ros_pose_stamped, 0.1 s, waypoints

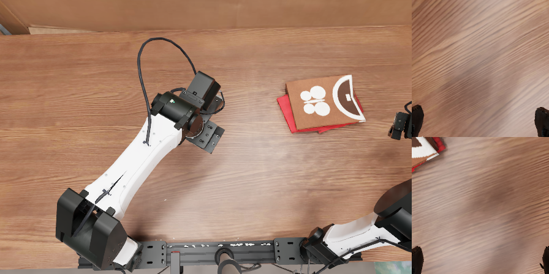R 275 -504 171, 12 -11 -99, -33 -94 6, 89. L 307 53 169, 20 -13 -97, -54 -84 0, 88. Camera 35 36 906, 33 0 -94, -2 -100 0
right_pose: {position: {x: 0.2749, y: -0.5035, z: 0.1705}, orientation: {x: 0.983, y: -0.167, z: 0.068, w: 0.043}}
right_gripper: {position: 0.0895}
left_pose: {position: {x: 0.3071, y: 0.0525, z: 0.1691}, orientation: {x: 0.953, y: -0.278, z: 0.116, w: 0.036}}
left_gripper: {position: 0.0884}

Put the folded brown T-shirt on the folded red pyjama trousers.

finished: true
